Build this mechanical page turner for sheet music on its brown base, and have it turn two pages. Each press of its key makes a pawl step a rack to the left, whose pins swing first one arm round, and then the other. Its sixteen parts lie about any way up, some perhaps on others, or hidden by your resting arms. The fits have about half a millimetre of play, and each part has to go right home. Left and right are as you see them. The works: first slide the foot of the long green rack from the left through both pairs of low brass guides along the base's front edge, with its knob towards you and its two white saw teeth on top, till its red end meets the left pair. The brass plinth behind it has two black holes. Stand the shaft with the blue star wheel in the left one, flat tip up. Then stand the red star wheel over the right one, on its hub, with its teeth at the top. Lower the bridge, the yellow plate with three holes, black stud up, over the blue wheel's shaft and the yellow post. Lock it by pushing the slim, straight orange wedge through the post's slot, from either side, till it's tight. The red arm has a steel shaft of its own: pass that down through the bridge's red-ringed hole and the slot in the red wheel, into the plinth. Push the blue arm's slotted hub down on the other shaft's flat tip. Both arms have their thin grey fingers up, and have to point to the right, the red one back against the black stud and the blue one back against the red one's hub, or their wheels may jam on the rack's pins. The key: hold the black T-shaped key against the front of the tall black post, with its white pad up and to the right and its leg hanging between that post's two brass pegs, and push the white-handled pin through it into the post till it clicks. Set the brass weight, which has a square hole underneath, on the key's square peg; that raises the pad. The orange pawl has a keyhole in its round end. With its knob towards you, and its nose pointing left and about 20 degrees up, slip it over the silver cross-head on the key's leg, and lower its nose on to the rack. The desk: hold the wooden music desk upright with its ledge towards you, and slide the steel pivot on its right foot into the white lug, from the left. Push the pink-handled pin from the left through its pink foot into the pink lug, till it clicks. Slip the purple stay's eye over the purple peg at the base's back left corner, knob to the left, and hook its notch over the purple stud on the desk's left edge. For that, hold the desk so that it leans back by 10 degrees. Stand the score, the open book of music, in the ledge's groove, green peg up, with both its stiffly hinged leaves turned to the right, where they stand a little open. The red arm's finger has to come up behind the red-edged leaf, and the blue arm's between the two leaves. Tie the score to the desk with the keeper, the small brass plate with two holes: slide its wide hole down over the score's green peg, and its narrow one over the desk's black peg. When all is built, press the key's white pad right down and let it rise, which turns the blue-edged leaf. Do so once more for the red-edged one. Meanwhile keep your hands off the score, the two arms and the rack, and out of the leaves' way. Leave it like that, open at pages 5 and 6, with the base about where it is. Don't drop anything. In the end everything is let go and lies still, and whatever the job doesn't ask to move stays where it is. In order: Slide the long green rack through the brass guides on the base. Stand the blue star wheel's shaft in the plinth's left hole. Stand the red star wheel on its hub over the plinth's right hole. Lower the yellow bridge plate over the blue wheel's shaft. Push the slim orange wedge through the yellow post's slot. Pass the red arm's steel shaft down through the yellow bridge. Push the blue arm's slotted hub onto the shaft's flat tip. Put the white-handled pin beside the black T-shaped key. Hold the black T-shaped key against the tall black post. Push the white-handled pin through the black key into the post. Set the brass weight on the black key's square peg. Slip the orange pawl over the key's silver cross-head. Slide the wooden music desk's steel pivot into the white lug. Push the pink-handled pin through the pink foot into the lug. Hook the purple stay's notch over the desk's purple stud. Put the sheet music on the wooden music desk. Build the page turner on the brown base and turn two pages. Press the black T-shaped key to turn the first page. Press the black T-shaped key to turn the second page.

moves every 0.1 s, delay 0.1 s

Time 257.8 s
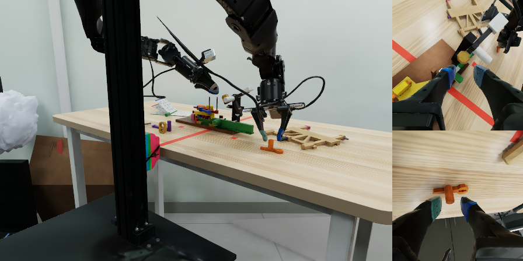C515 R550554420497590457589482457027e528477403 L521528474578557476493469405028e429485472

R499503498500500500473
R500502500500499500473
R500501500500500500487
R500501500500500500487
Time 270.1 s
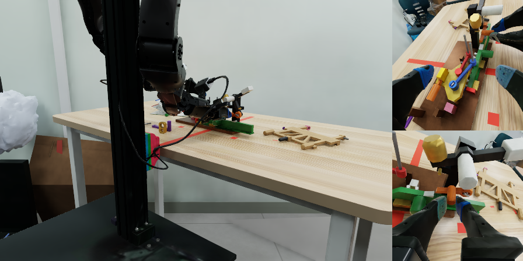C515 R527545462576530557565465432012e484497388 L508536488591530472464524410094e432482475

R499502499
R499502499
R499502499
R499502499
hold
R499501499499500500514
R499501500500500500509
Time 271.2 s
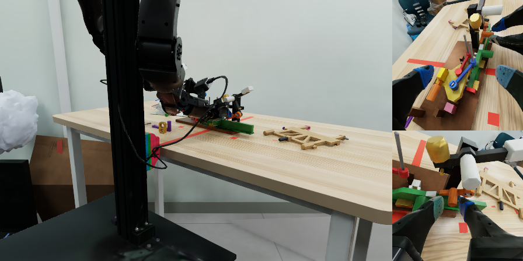C515 R527545463576530558565465432021e483496388 L508536488591530472464524410094e432482475

R498495497
R495490495
R491485493
R490484491
R494489494
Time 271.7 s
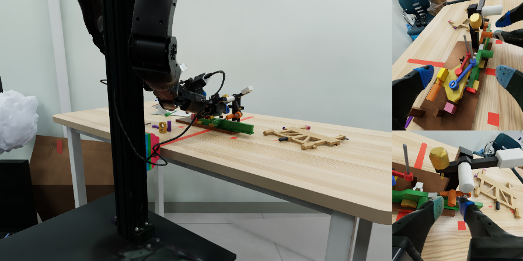C515 R523540461576530557565465432021e480496385 L508536488591530472464524410094e432482475

R498496497
hold
hold
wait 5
R506500495 L495503497498494505460
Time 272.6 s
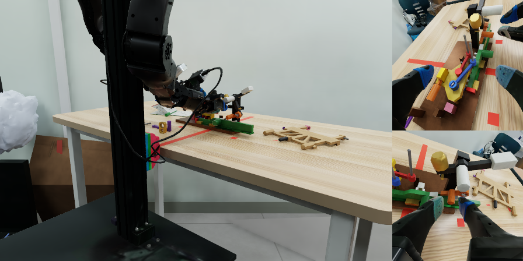C515 R523539461576530557565466432021e479496383 L508536488591530472464524410094e430482475

R510501490 L490505494495488510460
R513502488499500501500 L486505488494487511460
R512502489 L487504486494488510467
R513501489e498499493 L487503487494488509479
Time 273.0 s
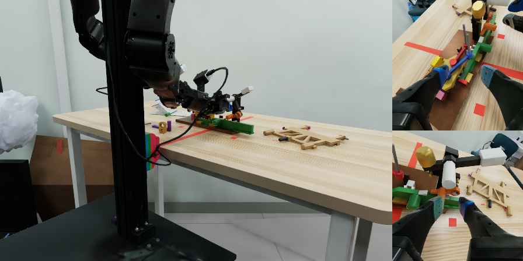C515 R527539457577530557564465432021e480496380 L504539486589542485476515404043e420482474

R513501489e497498494 L485505488494487511492
R516501486 L484505487494487511500
R518499486 L485504486494487510500
R519499484 L484505487494487511500
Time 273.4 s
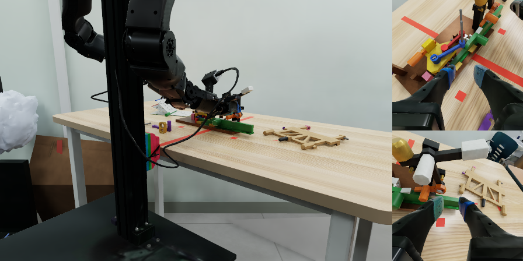C515 R533539452576531557564465432021e481495377 L499541482584555498494506400028e411482471

R516498486501499499500 L484506488494487511500
R509499493 L484505488495487511500
R502501497 L484506488495486512500
R498501502 L485505488494486511500
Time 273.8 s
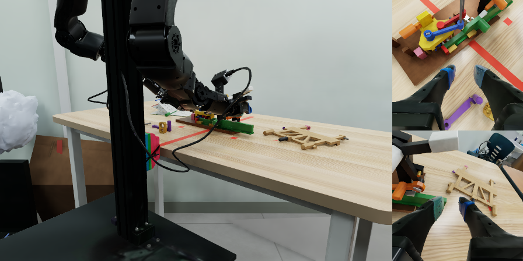C515 R539539447577529557564464432021e484494373 L491543477571570511516499401028e407482467

R498501501 L486505488494487511500
L486505488494487511500
R498501501e494500502 L488505488494487510500
R499500501e494500503 L489505489494487511500
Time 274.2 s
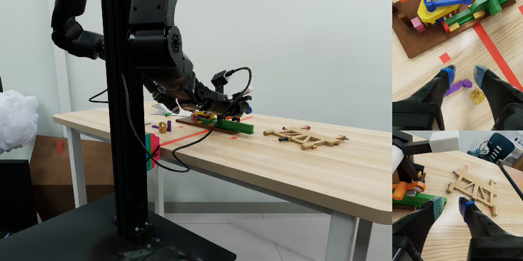C515 R539539447576529557564464432021e483494373 L486545474558580518533497406028e406483466

L490505490494487511500
L495502492496492506500
L496502494496493505500
L493503495496491507500e505509489
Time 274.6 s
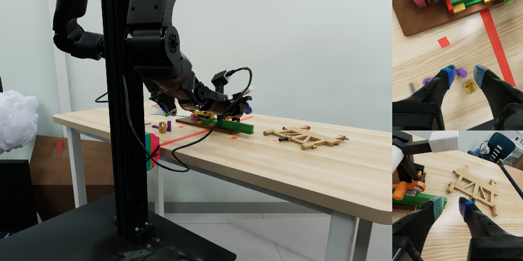C515 R539539447576530557565465432021e482494373 L482547471543588521549497413028e408486463

L495502494496492507500e505510487
L495503494495489508500
L493504495495487510500
L497503497497492506500
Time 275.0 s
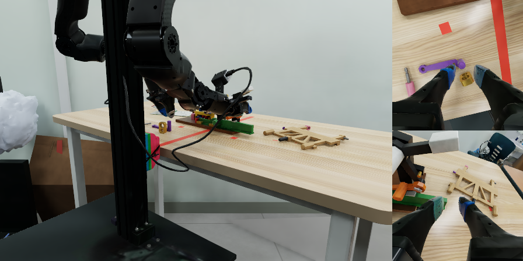C515 R539539447576529557565465432021e482494373 L480548468528594520563497422028e412489460

L499502501498492507500e511509488
L495504499496488511500e517511486
L498503498496491506500
L498503499498497502500
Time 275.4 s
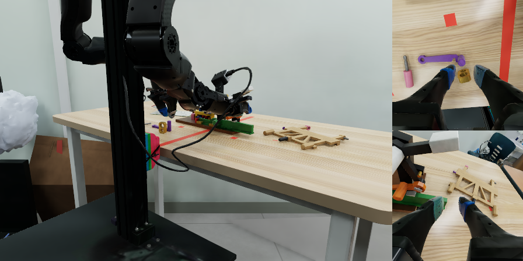C515 R539539447576529557565465432021e482494373 L480549467517597519571501429028e416492457

L498501501
L498501501
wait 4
L499507501
L499512502
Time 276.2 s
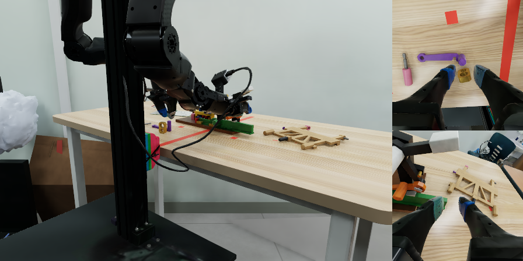C515 R539539447576529557565465432021e482494373 L479549469517597519572501430028e417492457

L499513500
L499508499e503507483
L501507499e504507480
L500508497
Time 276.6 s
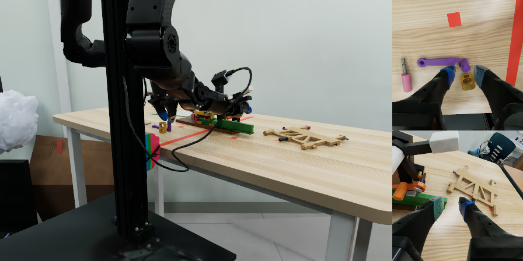C515 R539539447576529557565465432021e482494373 L480552470517596520571502430028e417494454

L499509499
L501508500
L502508499e506505485
L502506499e506505484
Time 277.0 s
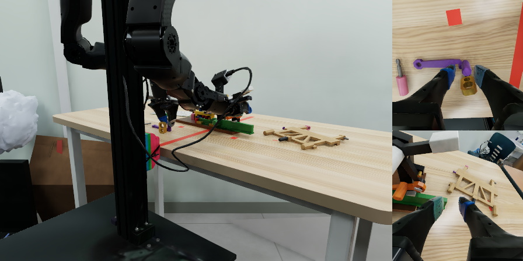C515 R539539447576529557565465432021e482494373 L480556470517596520571502430028e419495450

L499504497498499500472
L498502499499499501472
L499500499499500500486
L500500498500500500489
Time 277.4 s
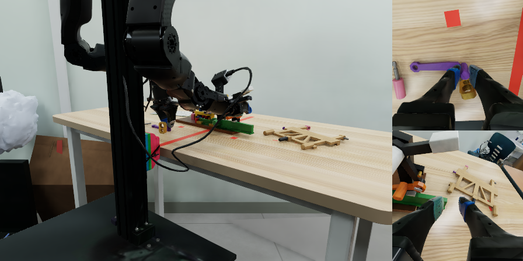C515 R539539447576529557565465432021e482494373 L480556470517597519572501431013e419496448

L500500499500500500489
L500501498499500500489
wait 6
L493493505500508500490
L487486510500516500490
L479482519502517500490
L478480523502515499490
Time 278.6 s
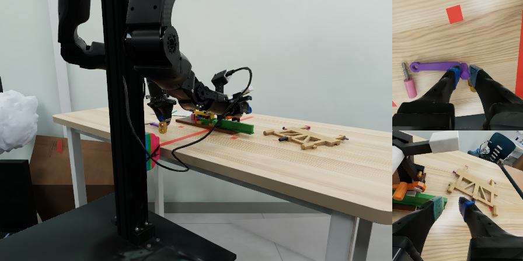C515 R539539447576529557565465432021e482494373 L476554472518597515562500421013e415494450

L481483520502512500490
L481487522501511500490
L479490523500512499490
L474490531502512500490
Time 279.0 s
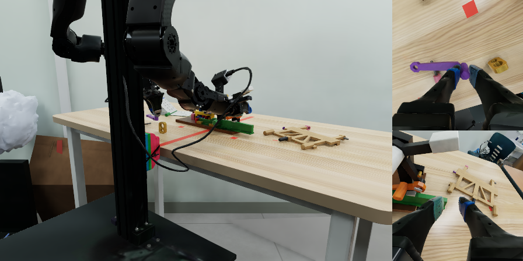C515 R539539447576529557565465432021e482494373 L467549479521597510546500411013e407489456

L485493519502507499490
L486498520502507499490
L482502523500511499490
L474504532502511501490
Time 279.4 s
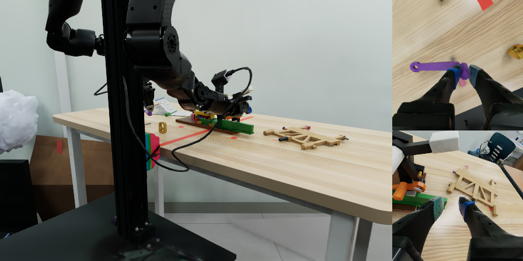C515 R539539447576529557565465432021e482494373 L461547486524597507532499405012e401484461

L485500523502506500490
L490502519501506500490
L492505519501509499490
L488505522502508500490
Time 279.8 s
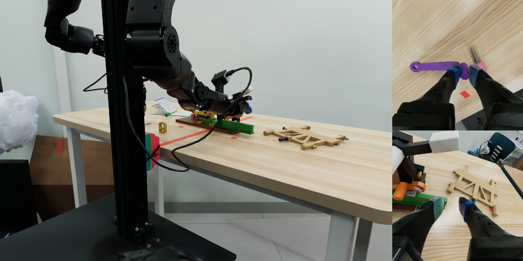C515 R539539447576529557565465432021e482494373 L453549495525597505519500402012e399480464

L489504518501506500490
L493502514501504500490
L495502512502505500490
L497502510501507500490
